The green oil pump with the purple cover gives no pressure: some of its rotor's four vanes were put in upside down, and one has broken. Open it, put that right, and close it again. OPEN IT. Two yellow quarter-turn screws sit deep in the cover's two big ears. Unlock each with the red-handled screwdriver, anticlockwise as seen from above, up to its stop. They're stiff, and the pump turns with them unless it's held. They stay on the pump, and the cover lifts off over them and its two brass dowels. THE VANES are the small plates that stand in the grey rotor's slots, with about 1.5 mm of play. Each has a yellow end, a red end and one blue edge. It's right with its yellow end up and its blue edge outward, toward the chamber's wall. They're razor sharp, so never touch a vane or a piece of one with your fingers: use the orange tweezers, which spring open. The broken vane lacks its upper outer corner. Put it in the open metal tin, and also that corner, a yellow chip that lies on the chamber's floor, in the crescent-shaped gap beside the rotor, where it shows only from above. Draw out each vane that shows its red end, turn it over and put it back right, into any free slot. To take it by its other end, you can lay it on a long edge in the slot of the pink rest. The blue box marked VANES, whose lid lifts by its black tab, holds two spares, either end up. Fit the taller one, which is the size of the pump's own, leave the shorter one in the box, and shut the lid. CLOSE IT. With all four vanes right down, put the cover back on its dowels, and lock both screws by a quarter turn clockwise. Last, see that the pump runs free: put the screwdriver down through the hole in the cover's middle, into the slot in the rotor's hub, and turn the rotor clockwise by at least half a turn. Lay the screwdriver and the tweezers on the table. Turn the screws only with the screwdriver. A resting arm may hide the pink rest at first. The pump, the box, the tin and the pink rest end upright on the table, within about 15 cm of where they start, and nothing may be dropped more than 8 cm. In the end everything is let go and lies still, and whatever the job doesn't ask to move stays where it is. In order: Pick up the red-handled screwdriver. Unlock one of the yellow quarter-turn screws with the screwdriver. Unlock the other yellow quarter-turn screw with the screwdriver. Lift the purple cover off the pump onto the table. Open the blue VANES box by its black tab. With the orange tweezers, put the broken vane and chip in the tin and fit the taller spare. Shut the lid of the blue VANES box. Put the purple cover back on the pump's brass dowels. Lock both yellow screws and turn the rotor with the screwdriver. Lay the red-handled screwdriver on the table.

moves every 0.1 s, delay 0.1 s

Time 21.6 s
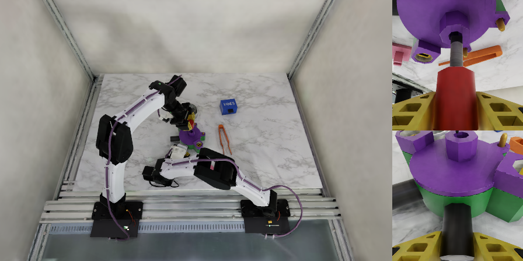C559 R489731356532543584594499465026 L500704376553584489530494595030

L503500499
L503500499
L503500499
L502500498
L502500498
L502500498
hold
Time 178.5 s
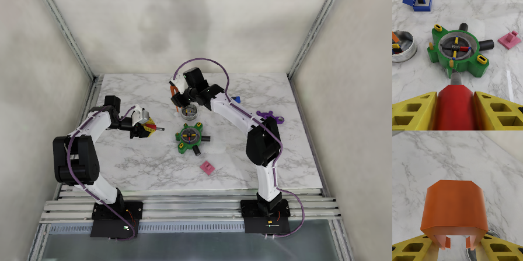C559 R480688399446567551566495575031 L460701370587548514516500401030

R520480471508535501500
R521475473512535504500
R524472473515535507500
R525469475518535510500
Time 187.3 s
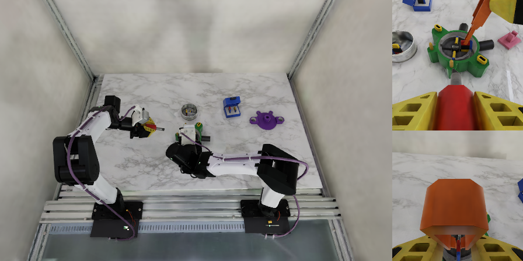C559 R494697363492532594599495510023 L460701370587548514516500401030

R504465498504501504490
R505468498504501503490
R505470498503501502490
R506461498503501502490
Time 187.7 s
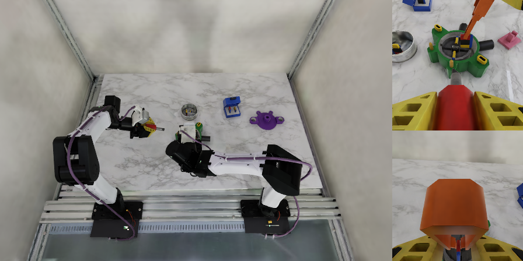C559 R494692364492531595599496510023 L460701370587548514516500401030

R506452498503501502490
R504448495502498497490
R502450492500495491490
R500465489498491484490
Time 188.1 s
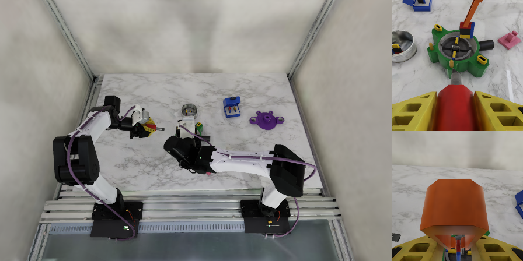C559 R492681364491531595599495511024 L460701370587548514516500401030

R498480486496488479490
R497491485494486476490
R496495484493485475490
R495497484493485476490
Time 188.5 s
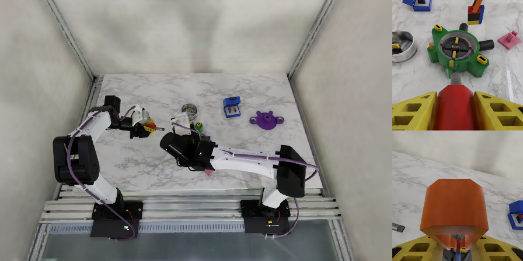C559 R490677361488537592595476522024 L460701370587548514516500401030

R494502484493484475490
R495508484493484474490
R494512484493483473490
R495514484493483473490
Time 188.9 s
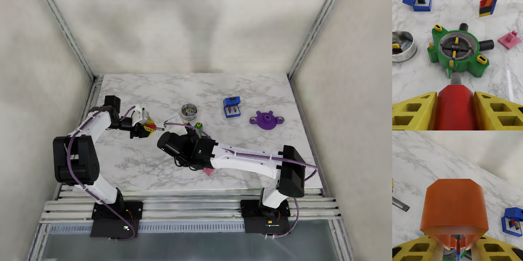C559 R488678357485546587583459536024 L460701370587548514516500401030

R495514483492483474490
R496512483492482475490
R497512482492482475490
R499512481492482475490
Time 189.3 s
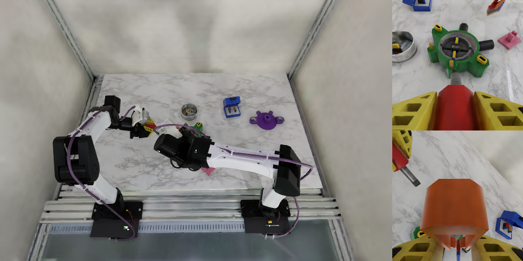C559 R486682353484556581565445552024 L460701370587548514516500401030

R499512480492482475490
R500513480492481476490
R502513480492481476490
R503513479492481476490
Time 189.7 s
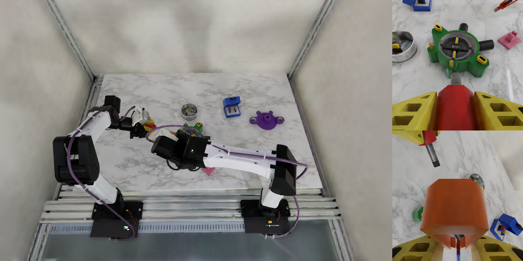C559 R486685348484566574542437565024 L460701370587548514516500401030

R503512479492481476490
R504512478491480477490
R507512478490480477490
R508512478490481477490
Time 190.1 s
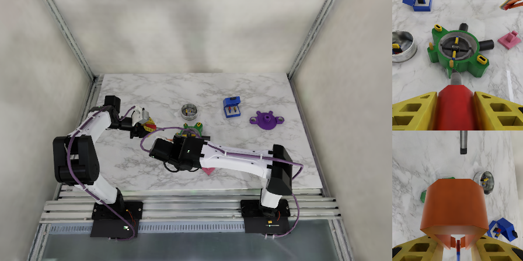C559 R486689343487574566517437575024 L460701370587548514516500401030

R508512477490481478490
R509513476490480478490
R512513475490480478490
R513512475489479478490
